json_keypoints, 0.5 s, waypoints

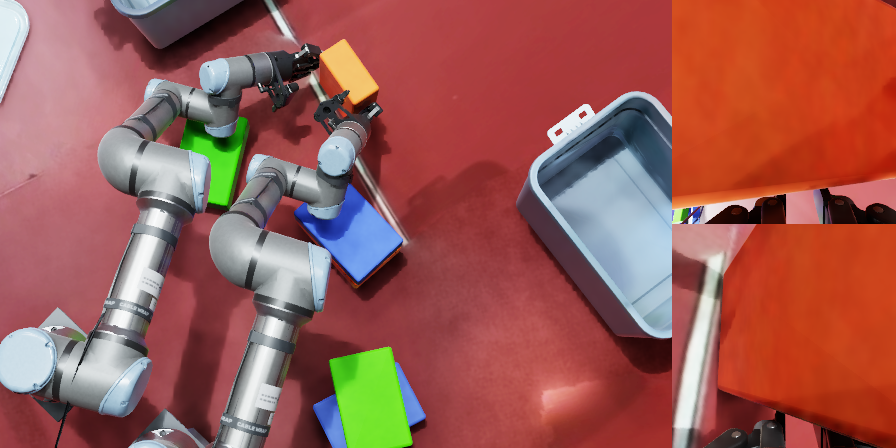R 870 90 116, 57 19 -80, 82 -20 54, 24. L 904 252 118, 78 -42 -46, -46 11 -88, 24. Camera 329 -302 2411, 13 11 -99, 67 -74 0
{"right": {"points": [801.0, 66.8, 211.4, 851.9, 94.2, 104.0, 887.5, 85.3, 127.4]}, "left": {"points": [810.6, 301.5, 173.2, 894.3, 254.1, 98.2, 914.6, 249.1, 137.1]}}

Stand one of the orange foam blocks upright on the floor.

{"right": {"points": [789.8, 38.7, 221.6, 839.0, 67.3, 113.7, 875.0, 59.2, 136.8]}, "left": {"points": [805.6, 330.1, 174.8, 888.9, 282.3, 99.5, 909.6, 277.8, 138.3]}}
